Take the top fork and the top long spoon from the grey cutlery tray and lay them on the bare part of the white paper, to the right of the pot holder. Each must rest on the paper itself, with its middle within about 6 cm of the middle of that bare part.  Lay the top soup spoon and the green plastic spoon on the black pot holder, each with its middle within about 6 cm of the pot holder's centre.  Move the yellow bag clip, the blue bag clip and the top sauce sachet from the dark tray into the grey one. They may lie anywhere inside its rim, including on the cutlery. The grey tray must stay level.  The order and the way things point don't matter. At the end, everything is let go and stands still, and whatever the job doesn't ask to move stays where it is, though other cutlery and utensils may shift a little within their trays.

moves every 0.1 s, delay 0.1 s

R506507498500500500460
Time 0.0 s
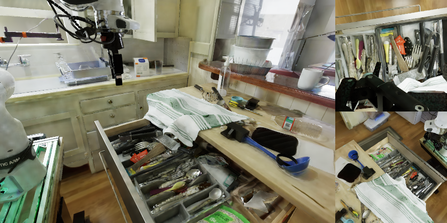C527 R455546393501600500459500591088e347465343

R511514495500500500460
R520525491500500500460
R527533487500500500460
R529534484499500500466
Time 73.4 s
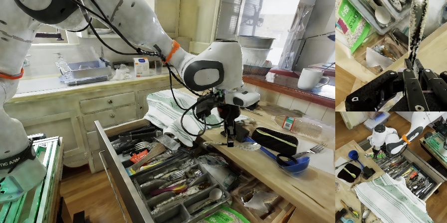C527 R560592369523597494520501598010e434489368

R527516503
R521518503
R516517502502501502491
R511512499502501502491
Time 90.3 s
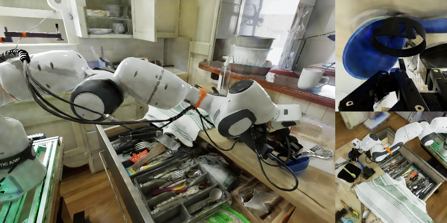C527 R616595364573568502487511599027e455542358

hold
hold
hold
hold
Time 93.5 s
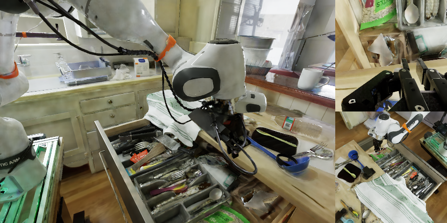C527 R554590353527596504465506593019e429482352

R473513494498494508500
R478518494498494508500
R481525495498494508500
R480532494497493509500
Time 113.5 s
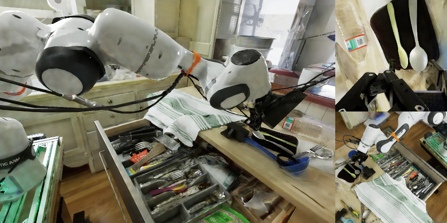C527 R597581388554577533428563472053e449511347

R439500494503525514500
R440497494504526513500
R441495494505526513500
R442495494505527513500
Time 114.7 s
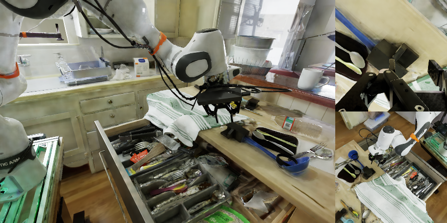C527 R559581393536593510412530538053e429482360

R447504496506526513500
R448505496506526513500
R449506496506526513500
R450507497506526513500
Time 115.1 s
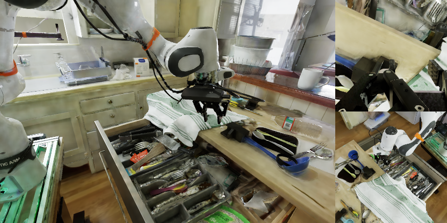C527 R547583394526596507421517559053e424478362

R450508497506526513500
R450509498507526513500
R451510498507526513500
R451510498506526512500
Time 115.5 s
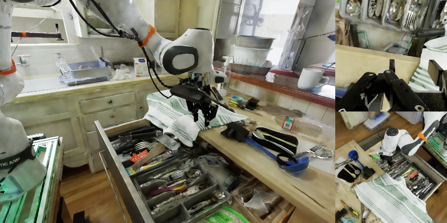C527 R536586395515599506436505577053e421476363

R451510498506526512500
R451509499506525512500
R450509499506525513500
R451509499506526513500
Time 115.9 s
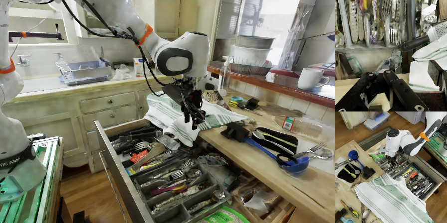C527 R525590396504600508456494590053e418474364

R452510499506526513500
R452511499506526513500
R452511499506526512500
R452512499506526512500
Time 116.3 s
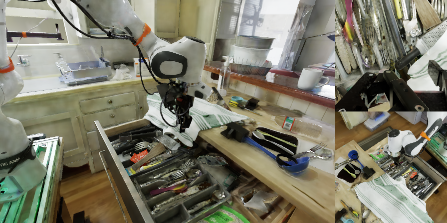C527 R514594397494599513480486597053e416473363

R452512499506525511500
R449514499505521510500
R447516499504518508500
R448516499504516506500
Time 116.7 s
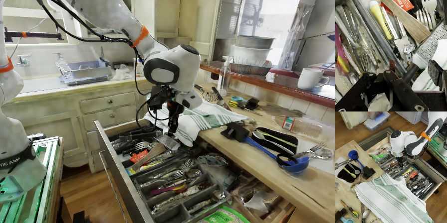C527 R503599398486597519502481598053e414472363

R449519500504515505500
R449520500503515504500
R448522500503515504500
R459516499502513503500
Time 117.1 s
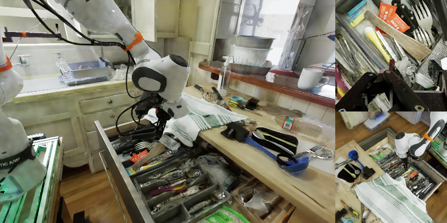C527 R490605400482595524515479597053e412470363

R459517498502513503500
R458518498502514503500
R454521499503515503500
R462516498502512502500
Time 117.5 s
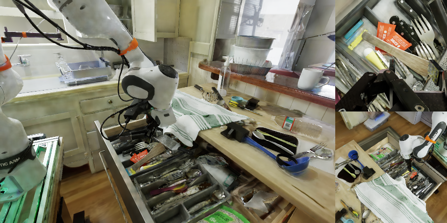C527 R480612401479594528525478594053e411470363

R462519497501512502500
R463522496502513503500
R463526496502514503500
R472520495501511502500
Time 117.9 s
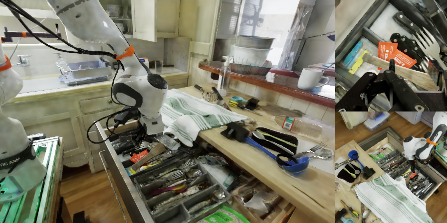C527 R470618403478592532535477591053e410470364

R479523493500507500500
R485524493500505499500
R487525493500504499500
R488525493500503499500
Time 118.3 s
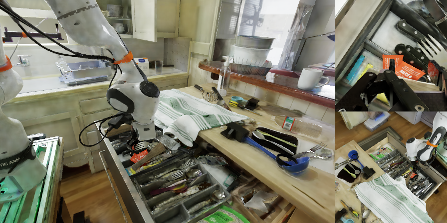C527 R465623403478592533541478589053e412471365

R490520493
R492517492
R494515492500503498500
R496514492500503498500
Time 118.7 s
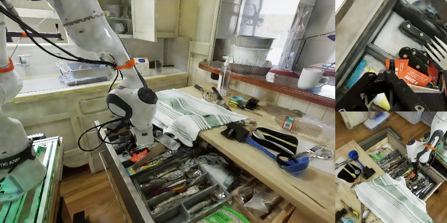C527 R463628403477591533541478589053e416473366

R496514492500503498500
R496514492
R497514493
R498511493
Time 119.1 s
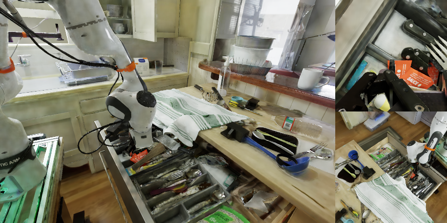C527 R463631403478592533541478588053e417474366

R498508493
R499506492
R499505492
R499504492
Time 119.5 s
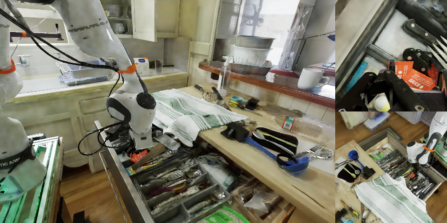C527 R462633403478592533541478588053e419475366

R499504492
R497504492
R496503493
R496501495
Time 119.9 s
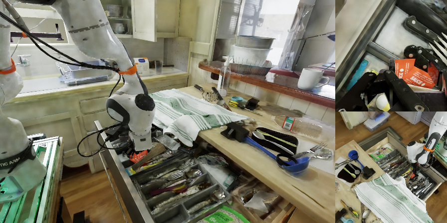C527 R463634402479592534543477588053e419475366

R497499498
R499498500
R500498501
R500497501
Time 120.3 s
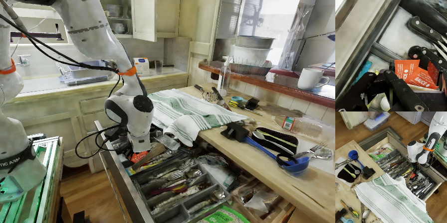C527 R462634401480592534543477587053e419476366

R500498500
R500498500
R500498500
R500498500
R500498500
R500498500
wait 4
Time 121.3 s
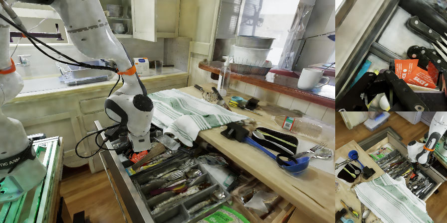C527 R462634401480592534543477587053e419475366

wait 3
R500506501
R500512502500499501500
R500512502
R501516503
R502519504
R504519504
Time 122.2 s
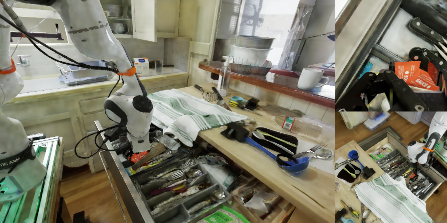C527 R461635401479592534543477587053e420476366

R505518504
R506517504
R507516504
R507515504
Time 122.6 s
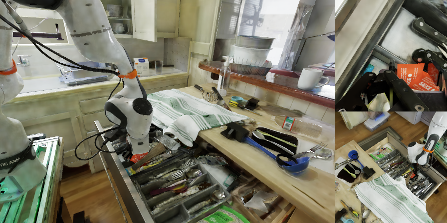C527 R461637401479592534543478588053e421477366

R507515504
R507515504
R506516504
R506516503
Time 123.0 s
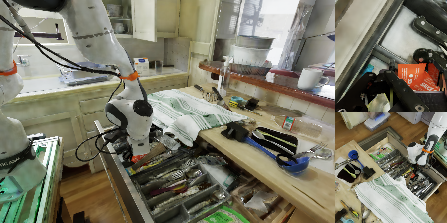C527 R461639401479592534543478588053e423478367

R506514503
R506513503
R507511503
R507510503
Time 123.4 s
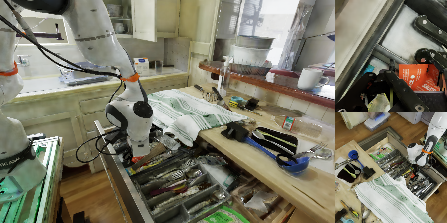C527 R461640401479592533543478588053e424479367

R507510503
R506509503
R505509503
R503507502
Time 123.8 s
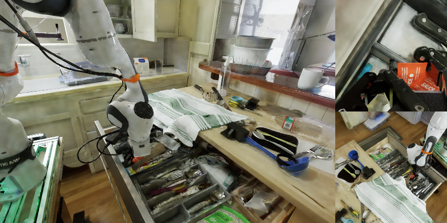C527 R462641402479592534542478588053e425480367

R502504501
R502504501
R502504501
R502504501
R502504501
R502504501
R502504501
R502504501
R502504501
R502504501
R502504501
R502503501
R502503501500500500460
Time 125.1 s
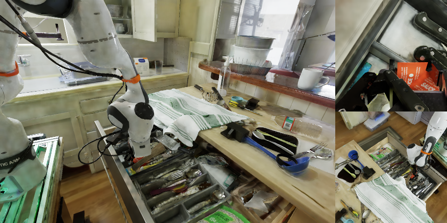C527 R462641402479592534542477588053e425480367

R502503501500500500460
R501504500500500500460
R499506497499500501460
R499506496499500501460
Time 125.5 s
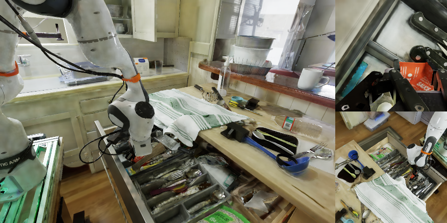C527 R463641403479592534541476588041e425480367

R499506496499500501461
R499506496499500501461
R499506496
R499506496
R498506496
R498506496
R496503498
R494500501
R491497503
R488494504
R484492506
R480489508
R477486509
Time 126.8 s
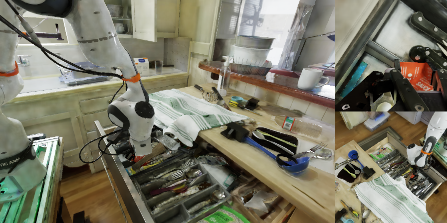C527 R463641403480592534541476588040e425480367

R474484511
R474476510
R476470509
R480460507
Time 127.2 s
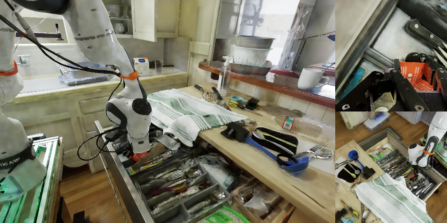C527 R460638406480592534541476588039e422478367

R485450505
R490455502
R495462501
R497471500
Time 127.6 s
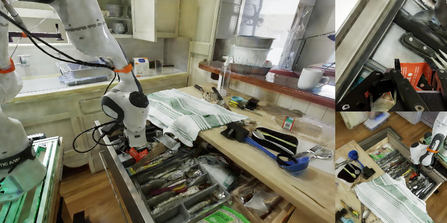C527 R456632407478591534542477588039e417474367

R499477500
R499480500
R500481499
R500482499
